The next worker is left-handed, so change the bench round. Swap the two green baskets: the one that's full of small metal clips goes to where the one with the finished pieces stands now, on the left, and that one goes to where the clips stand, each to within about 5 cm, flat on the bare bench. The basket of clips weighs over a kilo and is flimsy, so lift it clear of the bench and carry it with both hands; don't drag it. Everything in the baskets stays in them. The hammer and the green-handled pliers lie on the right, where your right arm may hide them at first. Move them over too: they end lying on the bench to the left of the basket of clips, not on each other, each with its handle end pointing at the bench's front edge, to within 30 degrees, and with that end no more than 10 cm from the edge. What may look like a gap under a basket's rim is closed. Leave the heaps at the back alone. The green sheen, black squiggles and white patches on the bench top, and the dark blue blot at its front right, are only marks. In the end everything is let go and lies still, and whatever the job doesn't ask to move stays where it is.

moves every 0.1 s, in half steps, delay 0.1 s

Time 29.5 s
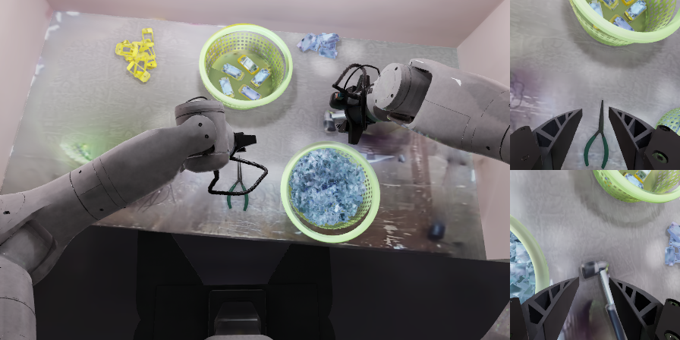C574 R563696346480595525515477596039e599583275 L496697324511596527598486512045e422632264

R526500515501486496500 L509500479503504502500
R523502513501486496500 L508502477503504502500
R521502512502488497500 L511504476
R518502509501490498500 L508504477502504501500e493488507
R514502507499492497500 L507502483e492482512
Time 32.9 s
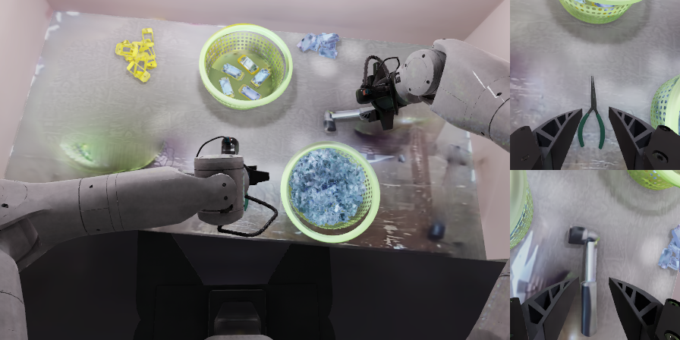C574 R577700355479596520484476596039e593588280 L502701311510593535599489501045e420625269

R490526508 L506530506e512500508
R490526508500502500500 L504530505e511500505
R493528507 L503528507500502500500
R493526507 L503526507
R495526504 L503530499
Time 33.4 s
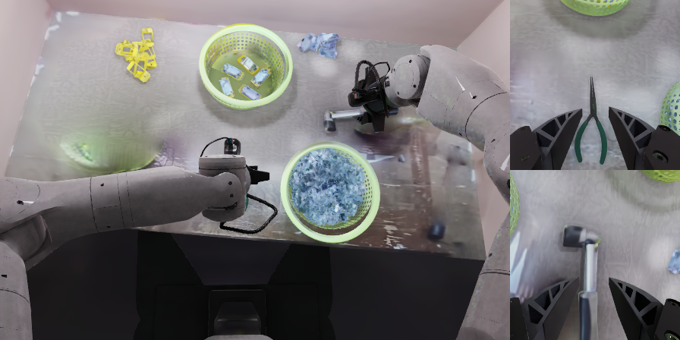C574 R575708356479596520484477596039e589595282 L503709313510593534599489500045e423626269

R495526504 L503532499
R496528502 L502532497
R498526503 L501528498
R499524502 L502526497
R499516502 L501520498
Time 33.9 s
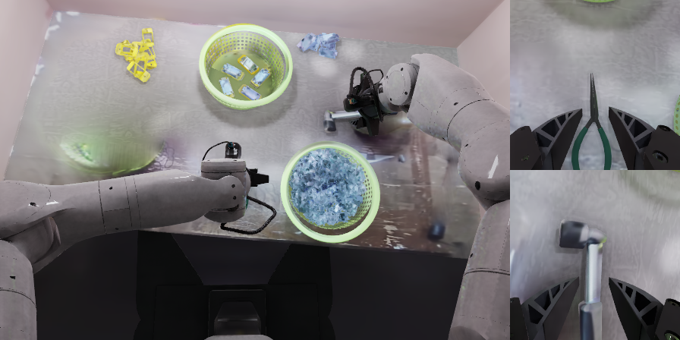C574 R575715356479596520484477596039e585601282 L503716313510593534599489500045e425628269

R498510503 L502514497
R498502503502502501462 L501508498500502500460
R497500501502502501462 L501504498500502500460
R499498502500502500476 L500502500500500500470
R502498501500502500480 L500502500500500500490
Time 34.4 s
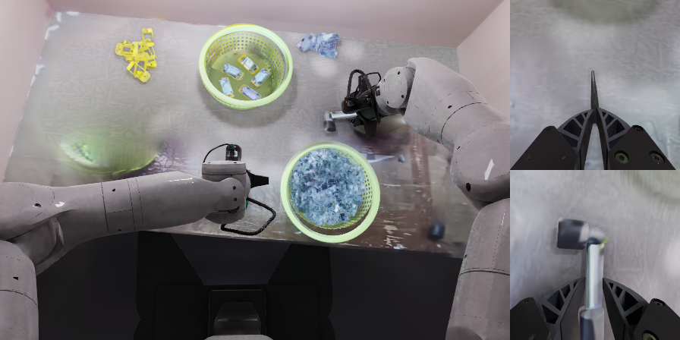C574 R574716356479596520484476596022e585603282 L504717313510593534599489499011e425629268

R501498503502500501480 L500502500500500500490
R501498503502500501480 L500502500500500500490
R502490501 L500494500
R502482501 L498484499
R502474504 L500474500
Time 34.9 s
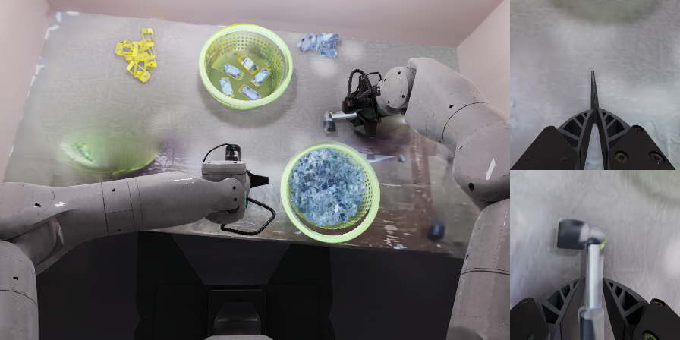C574 R574714356479596520485476596022e586601282 L503716312510594534599490499011e425629268

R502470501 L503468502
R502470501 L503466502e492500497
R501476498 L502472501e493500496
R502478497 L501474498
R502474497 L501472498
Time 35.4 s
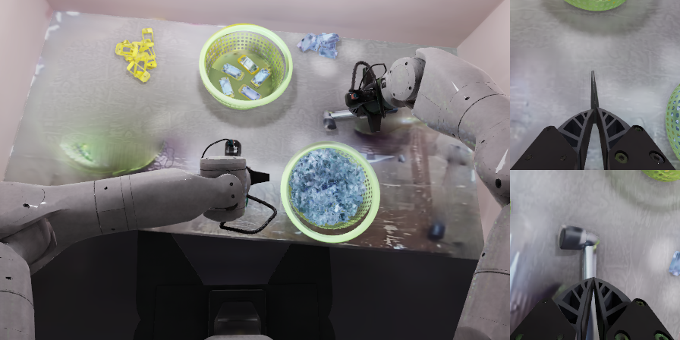C574 R574708357479595521485475596000e588596282 L503710312510594534599490499011e423628268

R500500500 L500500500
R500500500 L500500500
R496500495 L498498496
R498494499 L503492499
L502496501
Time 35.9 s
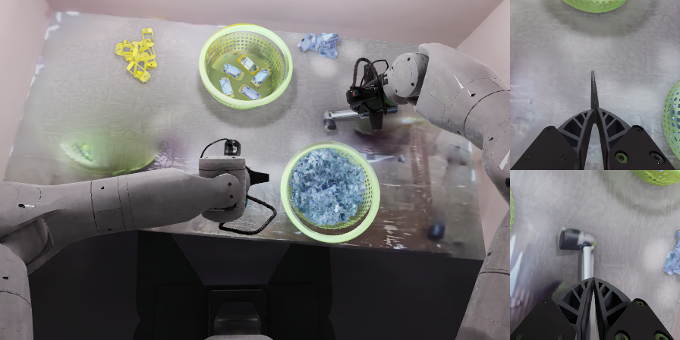C574 R574706357479595521485476596000e589593282 L503709312510594534599490499011e423627268

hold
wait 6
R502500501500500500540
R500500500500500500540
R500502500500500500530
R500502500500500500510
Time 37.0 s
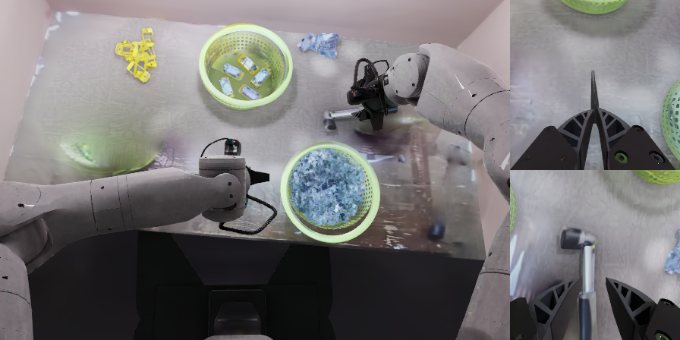C574 R574706357479595521485476596040e589594282 L503708312510593534599489499011e423627268

hold
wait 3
R497506501498500499500
R499510502498500496500
R498520499496500492500
R500526500492500490500
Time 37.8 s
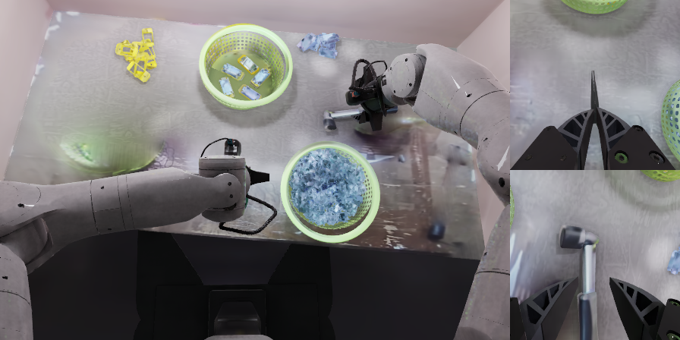C574 R574707357481596520485477596041e587595283 L503708312510593534599489499011e423627268

R498532499491500492500
R498534503496500492500
R499528502
R497522501
R500514500
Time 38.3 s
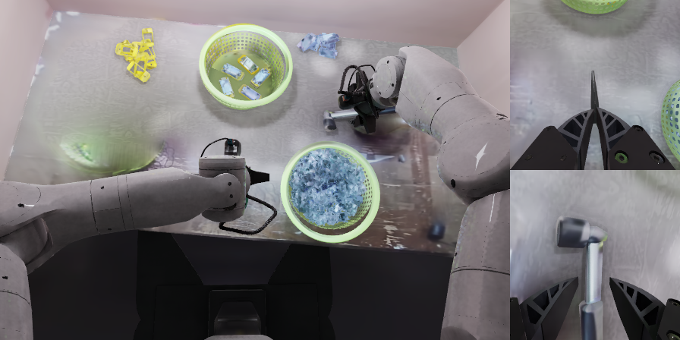C574 R575715357487598516483482597041e580603284 L503708312510593534599489499011e423627268

R496510499
R496504502499502502460
R497502501499500502460
R497500501500500500475
R497500501500500500480
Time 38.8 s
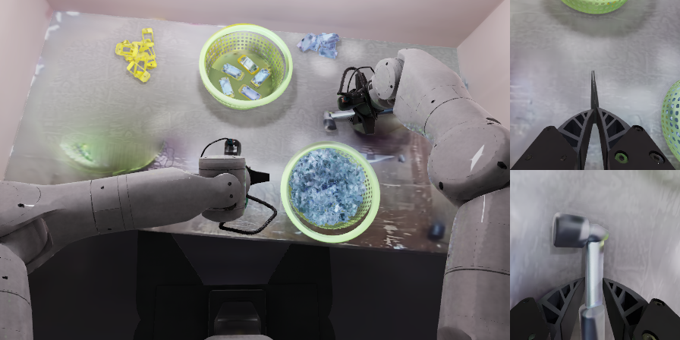C574 R575717357487598515484483597022e579605284 L503708312510593534599489499011e423627268

R497500501500500500480
R497500501500500500480
R498494499
R498488499
R503474502
R508464506
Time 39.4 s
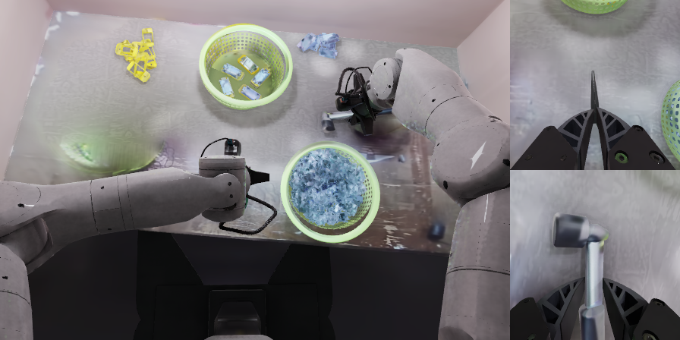C574 R574715356487598514483484597022e580602284 L503708312510593534599489499011e423627268

R506454506
R504450505
R504452505
R505460503
R506472502
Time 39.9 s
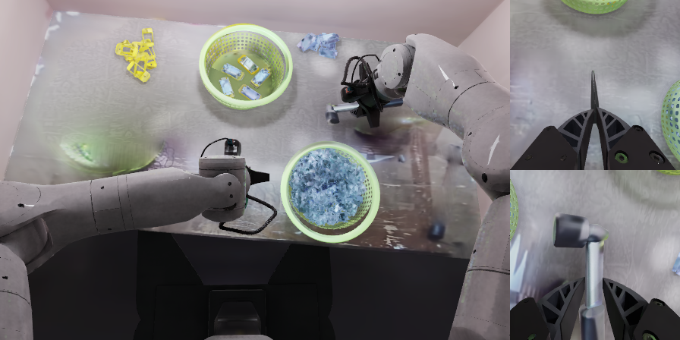C574 R574704357487598515483483597022e584593284 L503708312510593534599489499011e423627268

R506478502
R506488502
R505494503
R505496503
R505496503
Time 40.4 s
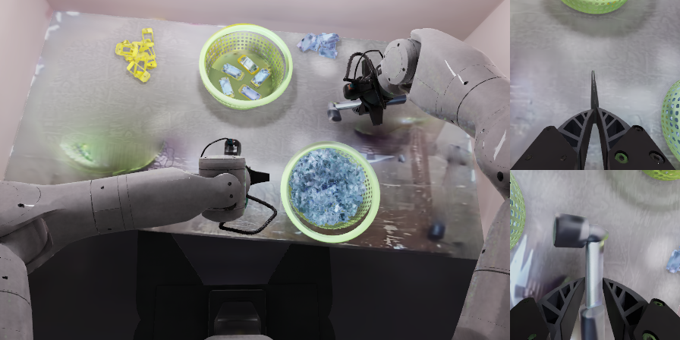C574 R574702357487598515484483597022e585590284 L503708312510593534599489499011e422627268

R505496503
R503498502
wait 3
R492494494500506500490 L488500500
R482490488500512500490 L476498501
R474490485501512503490 L470498502
R481494490501506503490 L482498502
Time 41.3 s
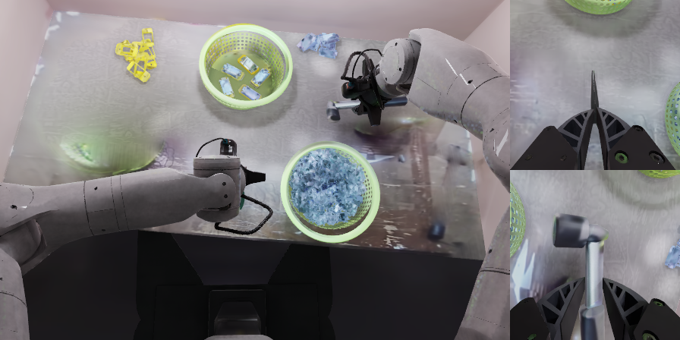C574 R573701356488598516489483598022e586588283 L500708312510593534599489499011e420626267

R482494491499506502490 L483498501
R476490489500512500490 L478498500
R471488486500514500490 L473498501
R469488485499512502490 L473498501
R476492486501510503490 L476498501
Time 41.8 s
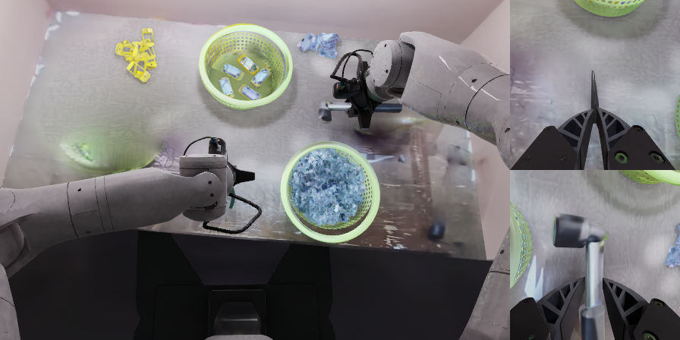C574 R567698352490598517500483599022e588584283 L494707312510593534599489499011e415624265

R474490488501510503490 L476498501
R474490485499512502490 L476498501
R471488486500512500490 L473498501
R472490484500512500490 L473498501
R474490485501510503490 L476498501
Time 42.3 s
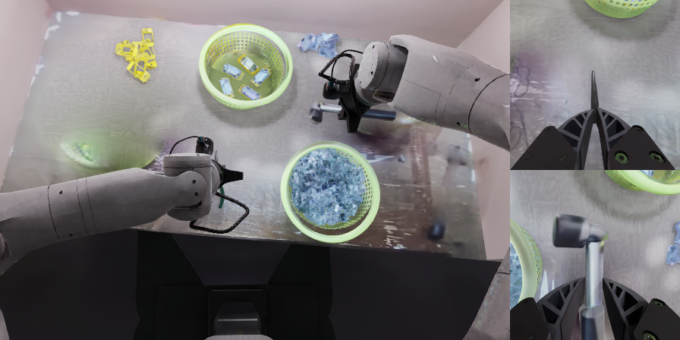C574 R562696349492598518510483598022e589581282 L489707312510594534599489499011e411622263

R473490487501512503490 L476498501500502500490
R474490485499514502490 L474496502
R469488485499512502490 L472496503
R471488486500512500490 L472498503e483500482
R474490488502510501490 L474498502e485502483
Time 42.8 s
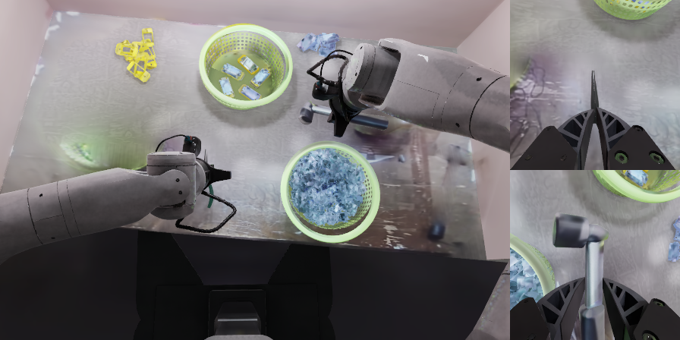C574 R557693346494598519522483596022e589579281 L482706313511594534599489498011e406620260

R474490485501510503490 L475502498
R474490485499512502490 L475500498
R471488486499512502490 L472498498
R471488486500512500490 L472498498
R473490487500510500490 L476498501
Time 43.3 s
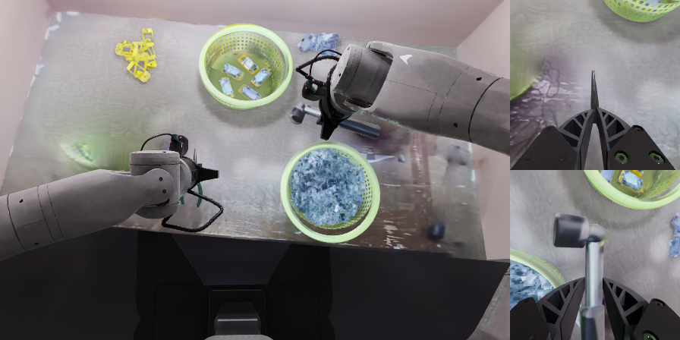C574 R551691342497598520533483593022e590578281 L476706313511594534599489499011e402619257

R474492485501510503490 L474498502501502503490
R472492484501512503490 L474498502
R472494481499512502490 L473498501
R471492483499512502490 L471498500
R472494484499510502490 L476498501
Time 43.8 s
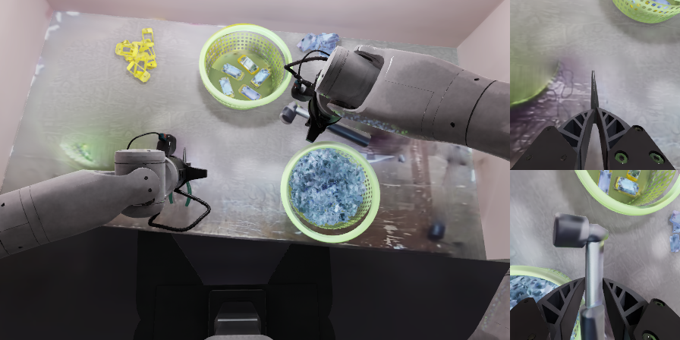C574 R546688339499598520544482588022e590579281 L470705313510594534599490498011e398616254

R472494484499510502490e483486508 L476498501
R473496482500512500490e477480509 L474498500
R472494484501512498490 L470498502
R472496481498512499490 L472498503
R471498483499510502490 L476498501e487498480
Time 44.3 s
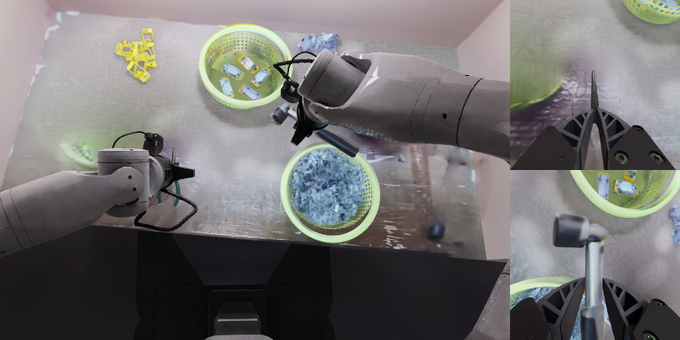C574 R540686336501598520555482582022e587577282 L464705313510594534599490498011e395613251

R471500483499508502490e472480510 L476498501500502500490e487498480
R472500481499510502490e463472512 L474502495
R474498485501510498490 L469502499
R473500482501512498490 L471502500
R471500483500510500490 L474502500
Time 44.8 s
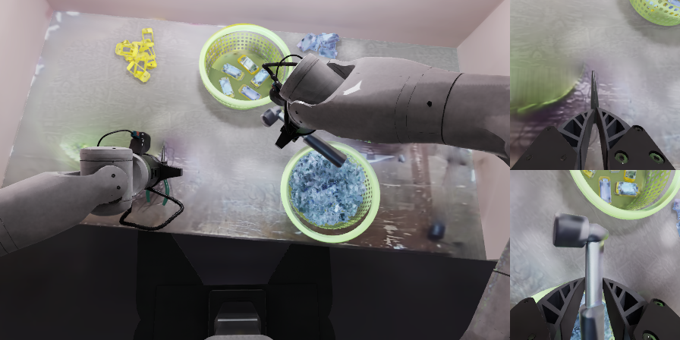C574 R534686332503598520564482575022e582574284 L458704313511594534599489497011e392612247

R469502482499510502490e468484508 L471502500
R471502483499510502490e465482510 L471502500
R475500483499510497490 L468502501
R473500482500512500490 L468502501
R471500483500510500490 L471502500
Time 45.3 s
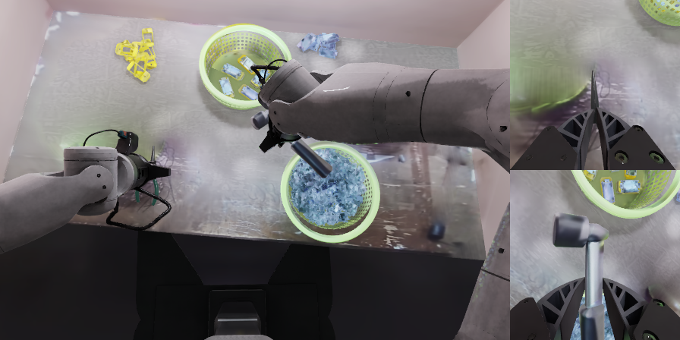C574 R528686328506598520572482567022e576572286 L452704313511594533599489497011e390609244

R472502481500510500490 L473502501
R471502483499510502490 L471502500
R470502480499510502490 L468502501500502500490
R472502481500512500490 L468502501
R472502481498510499490 L471502500
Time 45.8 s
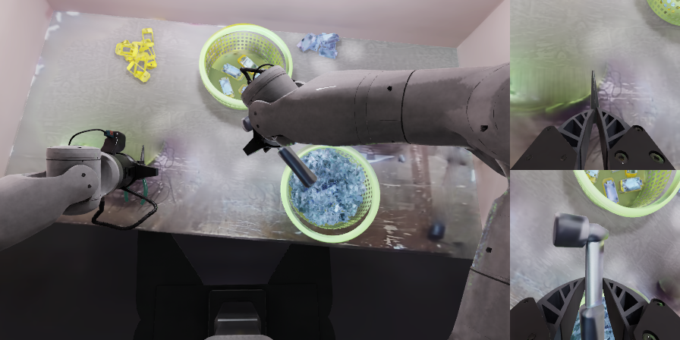C574 R521686324508598519580482557022e571572287 L445704313512593533599489496011e388606241

R472506481500510500490 L471504500
R472508484500514500490 L471504500
R473508480497514501490 L467504500
R471508483499512502490 L469506499
R474508485500512500490 L472506498
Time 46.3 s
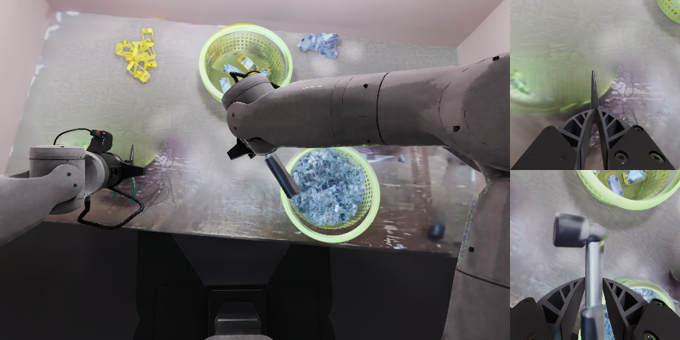C574 R516687321510598517586483548022e566574288 L439705314512593534599489496011e386604238

R477514485500512500490 L472506498
R478518486500514500490 L471506497
R479520484500514500490 L468506498
R477520485499514502490 L468506498
R480518487499512502490 L471506497
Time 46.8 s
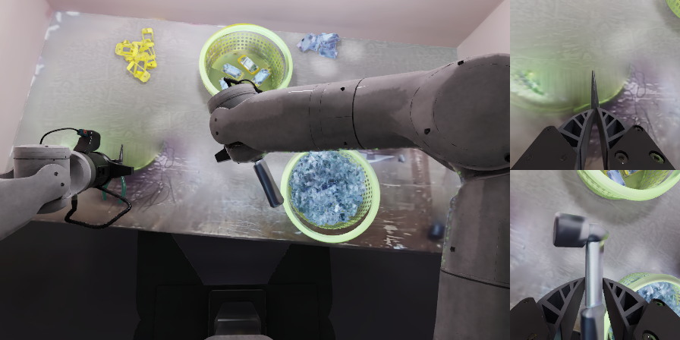C574 R511691317512598516592483535022e561578290 L432705314512593534599489496011e385603236

R483522489500512500490e498540503 L472506496
R485526490498512499490e502548504 L472506496
R483528486497514501490 L469506496499502502490
R485526490499514502490 L468506498e497502486
R484524487499512502490 L472506498e499504487
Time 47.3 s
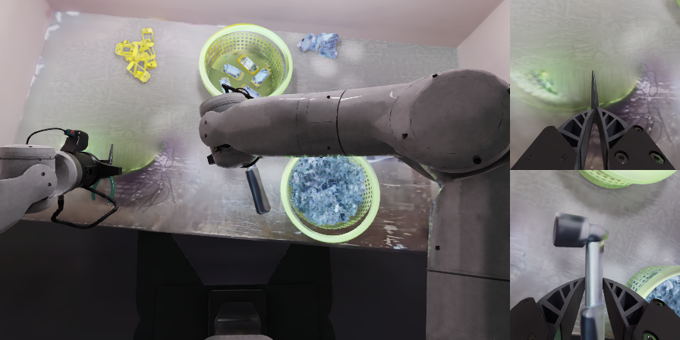C574 R508696316514598515595482525022e560586290 L426706314512593534599489495011e384601234

R488524490500512500490e501544498 L473510494
R488526490500510500490e504552498 L471512493
R486530488498512503490 L465510499
R488526492499510502490 L468510498
R489524491500508500490 L470512495
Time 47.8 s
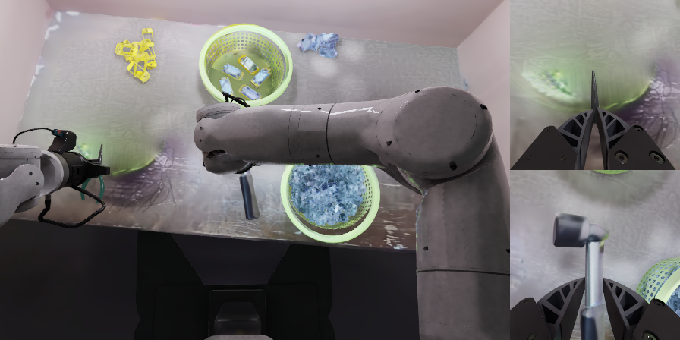C574 R506703314515598513597483515022e559595290 L420707315512593534599489495011e384601232

R489524491498506499490e499540494 L473514494
R491522492498506499490e502542494 L474514495
R491518492498506503490 L481510497
R494516494499504502490 L485510497
R496516495 L485512497
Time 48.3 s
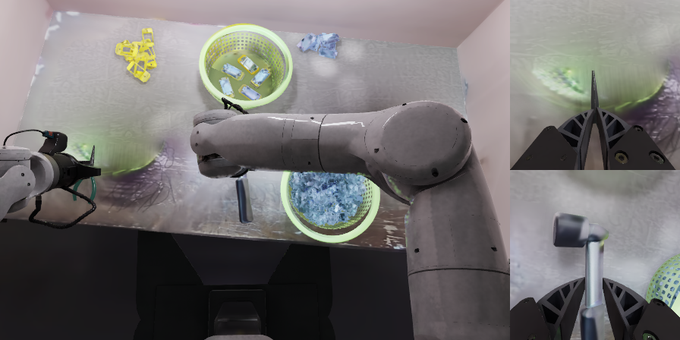C574 R504708313516598512598482510022e558602289 L415709314512593534599489495011e384601232

R494516494500504500490 L485514497
R493512496e502524494 L489512498
R494512494e502524494 L492510497
R493512493 L494512498
R496510495499502502490 L492512497
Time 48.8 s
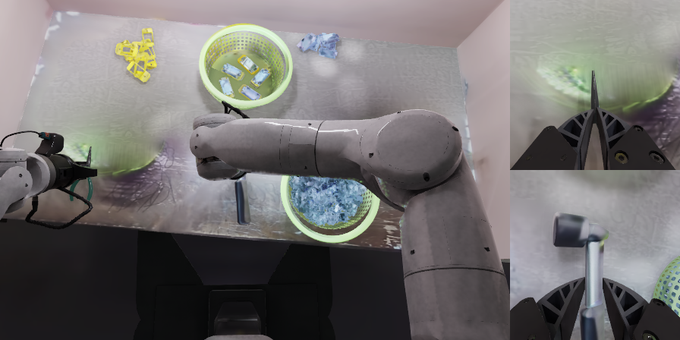C574 R504711313517598512598482507022e557606288 L412712314512593534599489495011e384602232

R493510496 L493510496
R494510494 L495510497
R496510495 L497512498
R494512494 L497514498
R493512496500502500490 L495514497
